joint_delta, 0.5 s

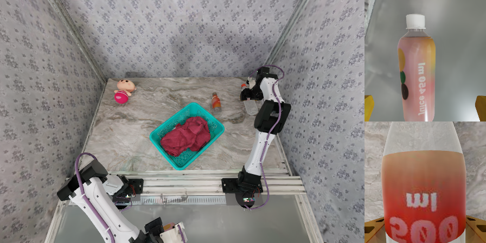R joints -15 134 122 -62 -4 -15, 505 -424 71, 26 0 -96, -1 -100 0, 59. L joints -137 94 81 -72 -7 -70, -210 71 143, 1 -16 -99, -91 -41 5, 93. Camera -113 -3 855, 50 0 -86, 0 -100 -1

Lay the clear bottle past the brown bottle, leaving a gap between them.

R492525457579486495459 L490507474495481476501
